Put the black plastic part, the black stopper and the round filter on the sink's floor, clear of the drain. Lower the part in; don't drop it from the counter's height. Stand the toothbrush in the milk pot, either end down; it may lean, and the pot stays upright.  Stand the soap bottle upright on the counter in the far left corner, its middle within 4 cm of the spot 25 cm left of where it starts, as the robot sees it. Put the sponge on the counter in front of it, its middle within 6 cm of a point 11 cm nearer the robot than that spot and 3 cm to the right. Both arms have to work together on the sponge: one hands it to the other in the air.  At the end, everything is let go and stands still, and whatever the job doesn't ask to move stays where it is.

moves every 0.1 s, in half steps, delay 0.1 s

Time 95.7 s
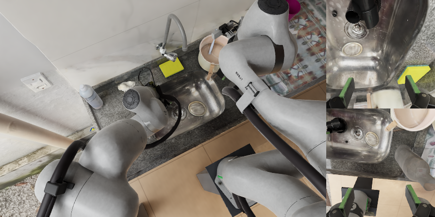C574 R563697346500600499579500561090e587613230 L501761347532587537435492576090e461633243

L519566597503480490500
L522564589502486492500
L522558581502490492500
L518544567502492494500
L515536557501492496500
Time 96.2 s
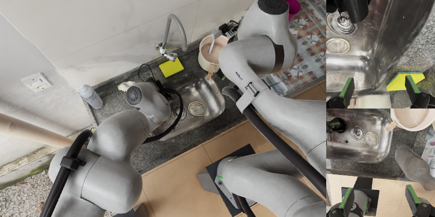C574 R563697346500600499579500561090e587613230 L502770357533586540431493572090e461642251

L513530550501494496500
L515528545501494498500
L516528541
L517528539
L519528538
